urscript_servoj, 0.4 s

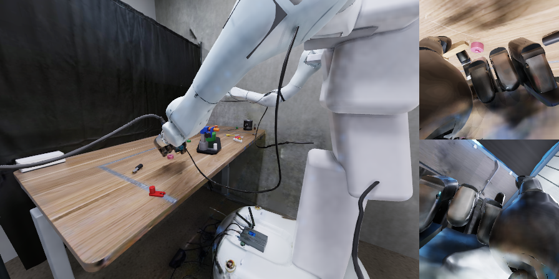R joints -25 -22 -9 -78 31 -1 60, 576 -36 440, -46 88 14, -88 -47 5, 28, tips -23 -142 244, -21 -180 244, -5 -143 145, 21 -137 143, 37 -147 131. L joints 49 86 47 -96 -2 -20 13, 478 304 63, 6 -56 -83, 99 12 -1, 7, tips -38 158 226, -39 176 224, -20 155 132, 0 156 130, 15 166 116. Camera 20 779 294, 52 -82 -26, -84 -54 0
servoj([-0.4340, -0.3763, -0.1573, -1.3560, 0.5496, -0.0141, 1.0491]) # right
rq_move(180) # right
set_thumb([-0.023, -0.142, 0.244]) # right
set_index([-0.021, -0.180, 0.244]) # right
set_middle([-0.005, -0.143, 0.145]) # right
set_ring([0.021, -0.137, 0.143]) # right
set_little([0.037, -0.147, 0.131]) # right
servoj([0.8605, 1.4997, 0.8224, -1.6670, -0.0315, -0.3457, 0.2304]) # left
rq_move(236) # left
set_thumb([-0.038, 0.158, 0.226]) # left
set_index([-0.039, 0.176, 0.224]) # left
set_middle([-0.020, 0.155, 0.132]) # left
set_ring([0.000, 0.156, 0.130]) # left
set_little([0.015, 0.166, 0.116]) # left

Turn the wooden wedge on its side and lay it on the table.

rq_move(175) # right
set_middle([-0.005, -0.142, 0.145]) # right
set_ring([0.021, -0.138, 0.143]) # right
servoj([0.9257, 1.4581, 0.7873, -1.6195, 0.0541, -0.3605, 0.2677]) # left
rq_move(255) # left
set_thumb([-0.038, 0.157, 0.226]) # left
